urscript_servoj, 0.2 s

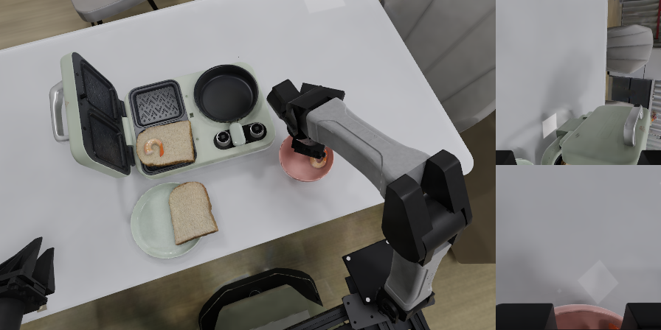R joints 16 119 91 -62 27 53, 367 -236 27, 13 -43 -89, -63 -73 26, 14. L joints 28 44 32 -18 22 -76, 279 327 198, 88 6 -47, 47 -1 88, 33. Camera 153 -13 744, 31 -8 -95, -27 -96 -1
servoj([0.2729, 2.0758, 1.5934, -1.0777, 0.4728, 0.9276]) # right
rq_move(205) # right
servoj([0.4935, 0.7615, 0.5530, -0.3189, 0.3758, -1.3218]) # left
rq_move(143) # left

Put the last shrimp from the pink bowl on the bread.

servoj([0.2999, 1.9294, 1.5910, -1.0944, 0.4687, 0.9512]) # right
rq_move(212) # right
rq_move(145) # left
